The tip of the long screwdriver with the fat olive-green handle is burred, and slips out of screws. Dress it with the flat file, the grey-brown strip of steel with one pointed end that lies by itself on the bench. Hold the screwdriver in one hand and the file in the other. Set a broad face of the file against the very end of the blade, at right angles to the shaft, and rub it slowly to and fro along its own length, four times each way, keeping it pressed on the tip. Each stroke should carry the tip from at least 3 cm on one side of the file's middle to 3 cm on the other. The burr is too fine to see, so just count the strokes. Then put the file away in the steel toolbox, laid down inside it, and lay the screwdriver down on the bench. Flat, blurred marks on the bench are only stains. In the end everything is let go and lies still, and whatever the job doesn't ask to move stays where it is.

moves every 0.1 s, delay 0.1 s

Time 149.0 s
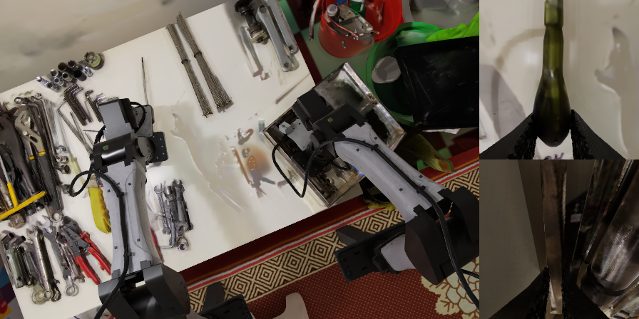C586 R541714259489595471575527560015 L447715271500599515599498515032

R493502505502503504490
R493501505502503503490
R493501505502503503490
R494501504501502503490
R495500502501501503490
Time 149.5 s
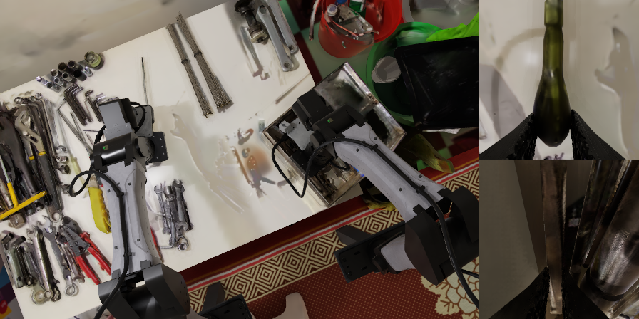C586 R540715260488596473576526560015 L447715271500599515599498515032

R496500501
R498500500
hold
hold
hold
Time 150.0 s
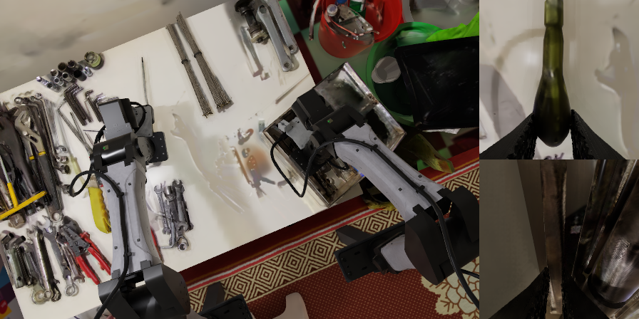C586 R539715260485595474576528559015 L447715271500599515599498515032

R500499500500500500514
R501499500500500500511
R501499500500500500508
hold
hold
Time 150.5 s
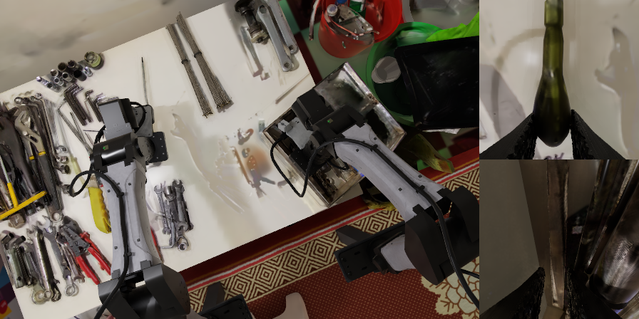C586 R539715260485595473576528559025 L447715271500599515599498515032

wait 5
L500503501
L500506501
L500509502
L500512502500499501490
L499513502
L500514502
L501516500
L501518499
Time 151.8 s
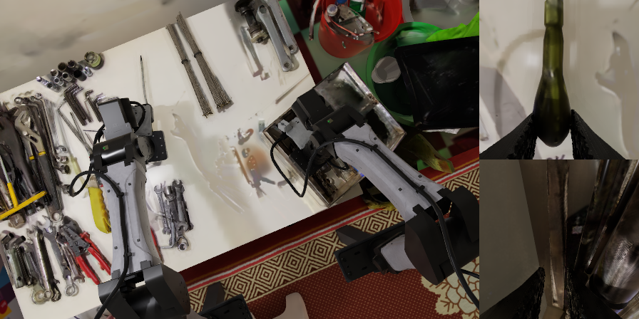C586 R539715260485595473576528559025 L446714272499599516599498515032

L502520498
L503521497
L503522496
L503523496
L503522496
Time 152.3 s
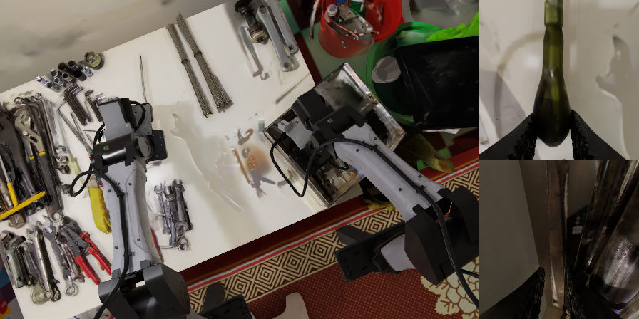C586 R539715260485595473576528559025 L446715273499599517599499515032

L503521495497500499490
L503521495497500499490
L503521495497500499490
L503520495497500499490
L503517496497500499490
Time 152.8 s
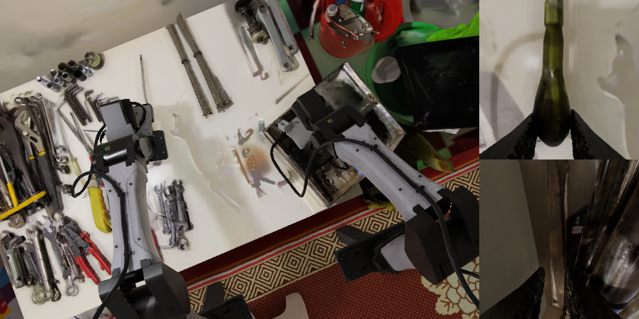C586 R539715260485595473576528559025 L446716272499599517599499515032

L502513498
L501511499
L502511498
L502510498
L502507498
